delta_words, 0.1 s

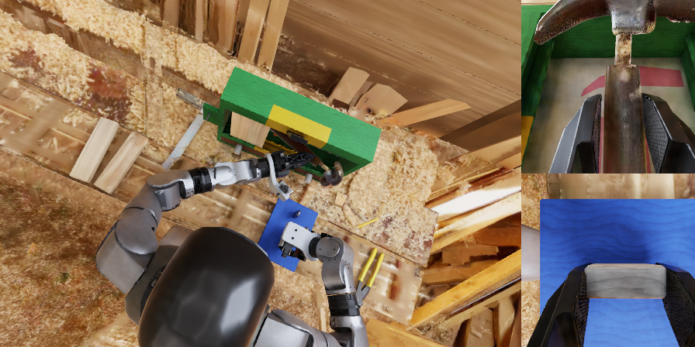R 201 814 19, -47 86 20, 43 3 90, 44. L 241 710 211, 97 -4 24, 3 100 2, 26. Camera 857, 16 96 23, 99 -16 0

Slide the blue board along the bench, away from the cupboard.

R left 13 up 3 near 4 tipaway 0 close 44 L left 3 down 1 away 8 ccw 3 close 26
